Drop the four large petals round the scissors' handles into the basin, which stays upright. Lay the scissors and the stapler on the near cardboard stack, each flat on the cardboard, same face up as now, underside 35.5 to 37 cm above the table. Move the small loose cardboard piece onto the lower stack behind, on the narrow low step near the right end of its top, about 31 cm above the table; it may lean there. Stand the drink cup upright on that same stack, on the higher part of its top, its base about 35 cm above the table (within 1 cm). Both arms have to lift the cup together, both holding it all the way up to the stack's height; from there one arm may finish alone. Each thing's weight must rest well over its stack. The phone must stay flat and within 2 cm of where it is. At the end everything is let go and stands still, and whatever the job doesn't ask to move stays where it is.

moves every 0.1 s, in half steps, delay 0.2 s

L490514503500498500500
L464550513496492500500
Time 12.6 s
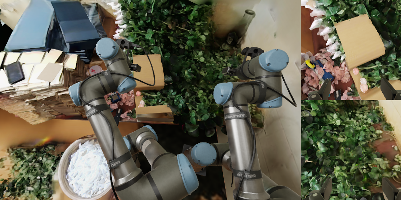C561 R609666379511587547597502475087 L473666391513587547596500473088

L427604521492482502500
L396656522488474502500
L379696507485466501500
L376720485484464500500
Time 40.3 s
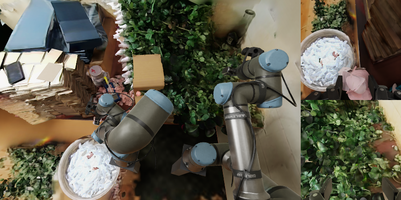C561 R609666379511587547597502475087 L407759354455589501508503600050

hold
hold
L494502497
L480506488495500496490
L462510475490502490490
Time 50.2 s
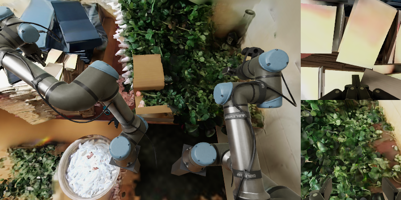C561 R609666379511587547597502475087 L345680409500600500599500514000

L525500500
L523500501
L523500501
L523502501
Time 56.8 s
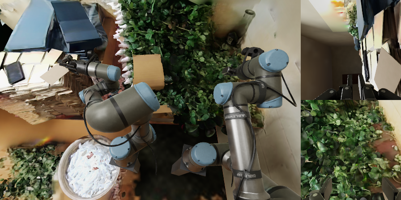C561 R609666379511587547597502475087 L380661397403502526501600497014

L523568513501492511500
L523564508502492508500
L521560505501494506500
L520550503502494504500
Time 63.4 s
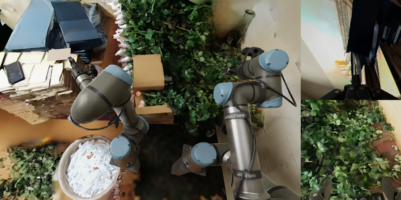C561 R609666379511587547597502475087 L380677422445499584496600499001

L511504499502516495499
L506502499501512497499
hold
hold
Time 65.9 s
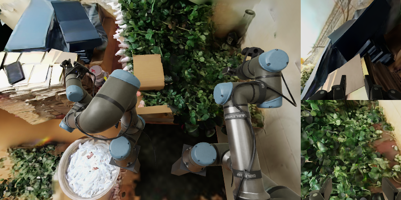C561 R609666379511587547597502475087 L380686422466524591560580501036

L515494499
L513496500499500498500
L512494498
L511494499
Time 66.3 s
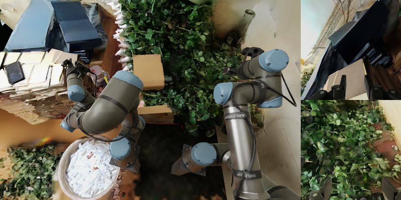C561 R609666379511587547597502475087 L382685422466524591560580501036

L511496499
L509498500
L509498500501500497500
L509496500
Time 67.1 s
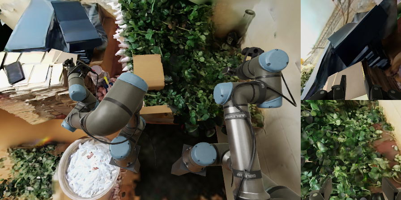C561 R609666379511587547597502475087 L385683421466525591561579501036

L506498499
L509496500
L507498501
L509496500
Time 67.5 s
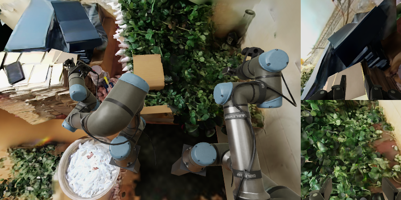C561 R609666379511587547597502475087 L385683421466525591561579501036

L506498499
L506498499
L504500500
hold
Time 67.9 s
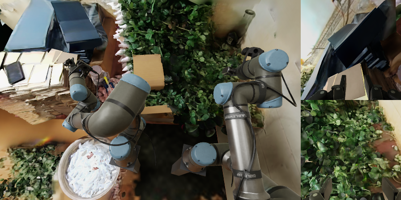C561 R609666379511587547597502475087 L386682421466525591561579501036

hold
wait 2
L503502501499500494500
L514510501495494482500
L530522500490486469500
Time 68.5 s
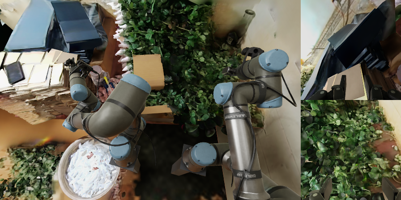C561 R609666379511587547597502475087 L387683421466525591561579501036

L547536495484478458500
L559550484480472451500
L572558470476468452500
L575560457474468457500
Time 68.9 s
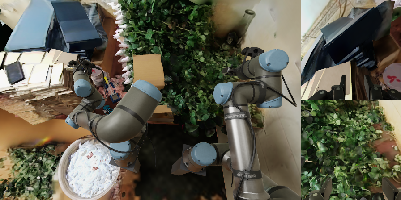C561 R609666379511587547597502475087 L393687420464539585576565503036

L573554449475470466500
L558544452479476475500
L540526465487484484500
L516512484494494494500
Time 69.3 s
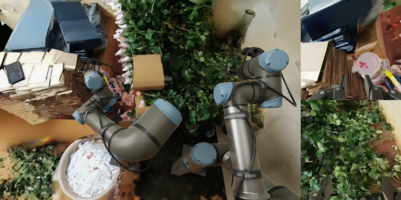C561 R609666379511587547597502475087 L406698413462560570589544511036

L504502495
hold
hold
hold
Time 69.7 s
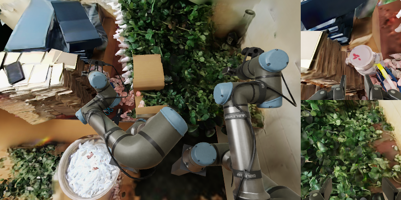C561 R609666379511587547597502475087 L409700410461565565590541513036

hold
L496520497494498494500
L493572490482492483500
L490642473463484465500
L497696452446480452500
L512718425436476446500
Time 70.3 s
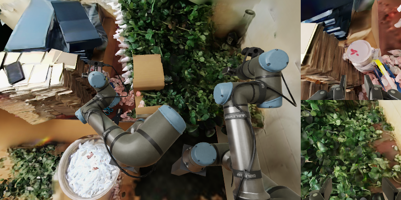C561 R609666379511587547597502475087 L409708408464572559593535513036

L529712407432478446500
L542682397434480454500
L543636408445486462500
L531582435463490477500
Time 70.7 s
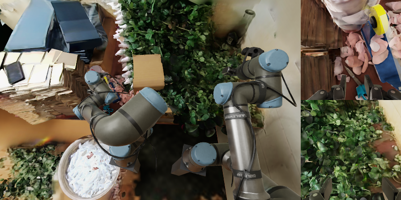C561 R609666379511587547597502475087 L412746394487597522598510518036

L514536472483496489500
L502508495
hold
hold
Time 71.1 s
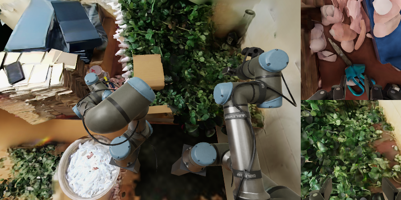C561 R609666379511587547597502475087 L417760384500600500598500522036

hold
L500508500500500500522
L502514499500500500522
L502524499500500500521
L502530499500500500507
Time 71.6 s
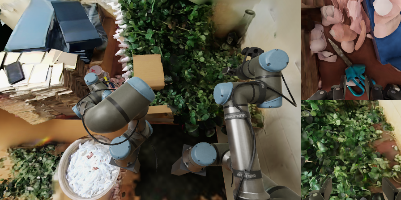C561 R609666379511587547597502475087 L417761384500600500598500522044

L500534500
L502534499
L500532500
L501530497
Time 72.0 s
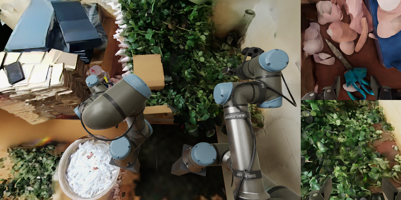C561 R609666379511587547597502475087 L417766384500600500598500522058

L500528500
L502520499
L500510500500500500460
L502502499500500500460
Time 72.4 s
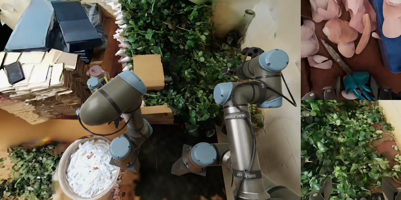C561 R609666379511587547597502475087 L417771384500600500598500522058

L500502500500500500462
L500502500500500500473
L500502500500500500473
L501500497500500500473
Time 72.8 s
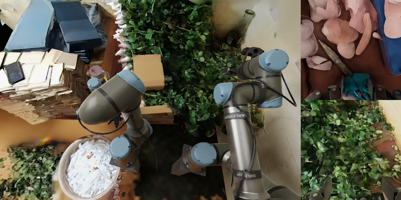C561 R609666379511587547597502475087 L417772384500600500598500522046

L501500497
L501500497
L500502500
hold
L500488500
L500476500
L500466500
L498466501
L498466501
L498466501
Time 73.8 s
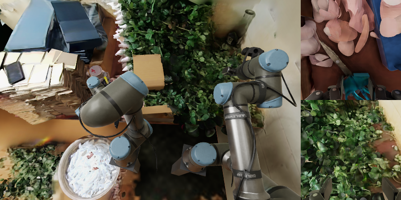C561 R609666379511587547597502475087 L417768384500600500598500522046

L498474501
L498484501
L498494501
hold
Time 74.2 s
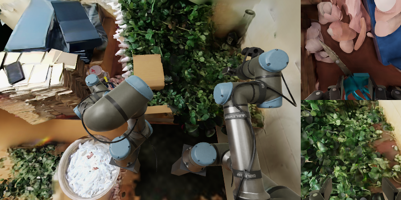C561 R609666379511587547597502475087 L417763384500600500598500522046

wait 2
L491484509501504502490
L475442529502518508490
L454378554502538517490
L448310572500554525490
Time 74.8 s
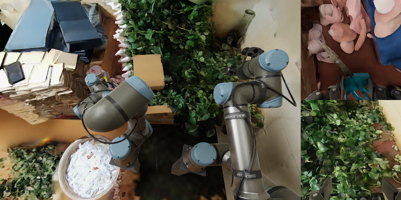C561 R609666379511587547597502475087 L416761385499600500598501520046

L457258571500564530490
L477224558499568532490
L499218532498566533490
L516236509496558530490
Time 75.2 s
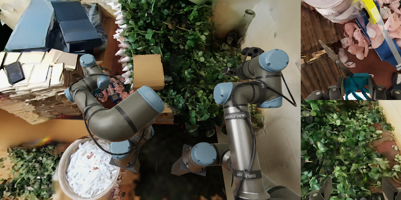C561 R609666379511587547597502475087 L408726396485599503598516487046

L527286492495546525490
L523360488497530515490
L512440493498514508490
L504486498
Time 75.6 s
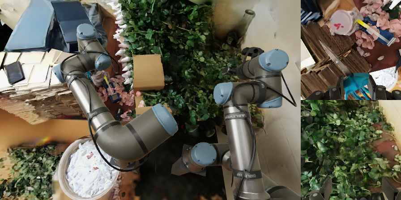C561 R609666379511587547597502475087 L410681398469595509583531454046

hold
hold
hold
L481500503500496496490
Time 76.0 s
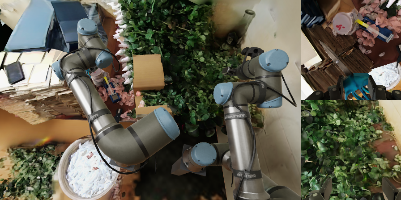C561 R609666379511587547597502475087 L411676398468594510581533451046

L433498507494486485490
L368496508491474471490
L316500497490464460490
L298504480495460457490
L316508468500462462490
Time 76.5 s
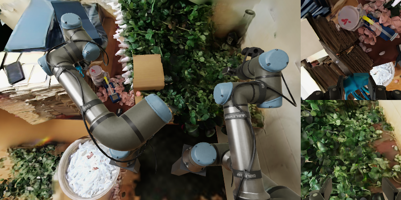C561 R609666379511587547597502475087 L397676398478598503589521459046

L373508471501474472490
L440506485501488486490
L484504495
hold
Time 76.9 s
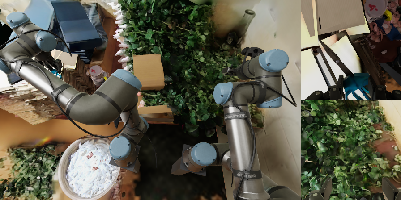C561 R609666379511587547597502475087 L367677394499600500598501478046

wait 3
L500502500
L500506500
L500508500
L500506500
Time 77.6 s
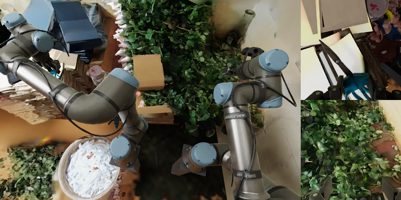C561 R609666379511587547597502475087 L366677394501600500598499479046

L500504500
L500504500
L500504500
L500504500
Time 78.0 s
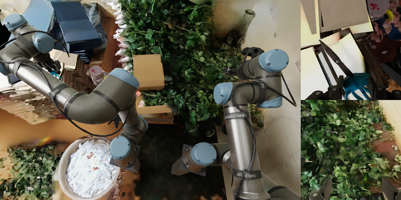C561 R609666379511587547597502475087 L366679394501600500598499479046

L500504500
L500506500
L500504500
L502504499
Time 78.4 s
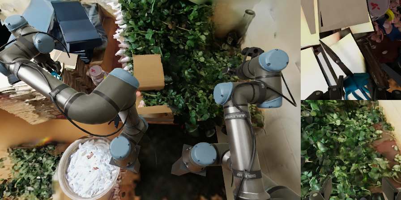C561 R609666379511587547597502475087 L366680394501600500598499479046

L502504499
L500506500
hold
hold
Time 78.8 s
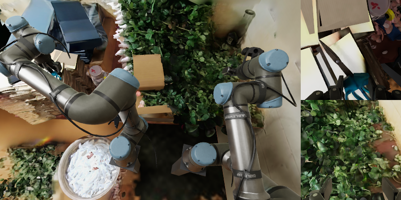C561 R609666379511587547597502475087 L366681394501600500598499479046

hold
hold
L500500500500500500514
L500500500498500501509
L500500500498500501509
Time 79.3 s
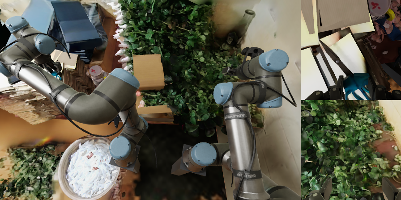C561 R609666379511587547597502475087 L366681394500600500598500479046

hold
hold
hold
hold
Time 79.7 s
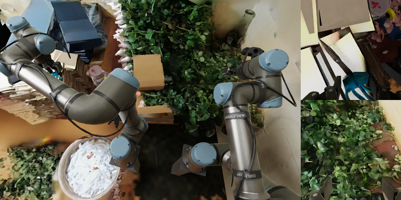C561 R609666379511587547597502475087 L366681393500600499598500479054

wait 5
L500488500
L500476500
L500466500
L500468500
L500468500
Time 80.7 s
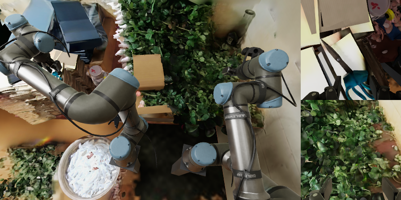C561 R609666379511587547597502475087 L366678394500600499598500479054

L500468500
L500466500
L500474500
L500486500
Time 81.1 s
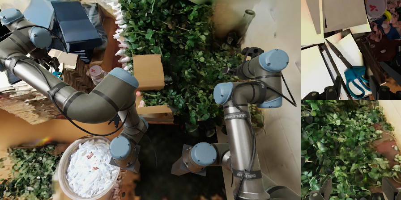C561 R609666379511587547597502475087 L366672394500600499598500479055

hold
hold
hold
L513502500503500501500
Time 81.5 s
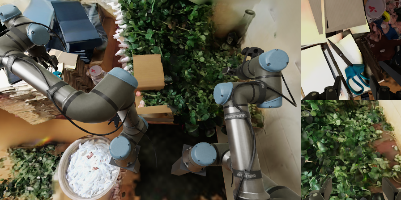C561 R609666379511587547597502475087 L366670394500600499598500479055

L546506493505502504500
L588514486507504510500
L620522478508508514500
L626534472509508516500
L612536471509508513500
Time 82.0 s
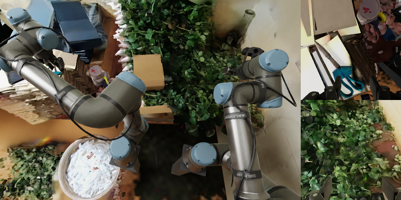C561 R609666379511587547597502475087 L376672392497600502597504477055

L574528478507504510500
L535512490
L510504497
hold
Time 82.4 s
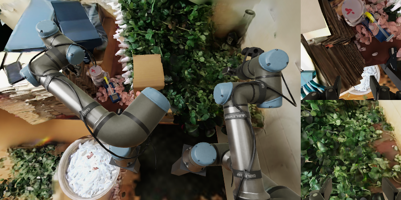C561 R609666379511587547597502475087 L394677388489599507596512474055

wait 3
L503508501
L512532500
L523566501498500496500
L539602497499498494500
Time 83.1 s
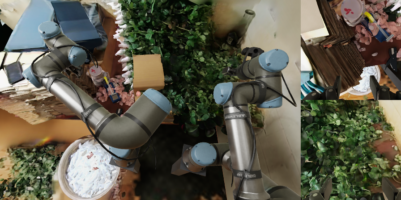C561 R609666379511587547597502475087 L395679388489599508596513474055

L553632494499498494500
L571656484499498494500
L584668475499498494500
L596676464498496492500
